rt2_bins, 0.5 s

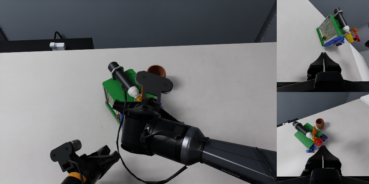R 312 -36 196, 65 -16 -74, -37 -92 -12, 0. L 254 92 87, 78 -36 -52, 6 -78 62, 0. Camera -8 16 719, 59 -4 -81, -6 -100 0

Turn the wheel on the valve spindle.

0 131 139 126 117 118 136 255 128 128 128 128 128 128 255
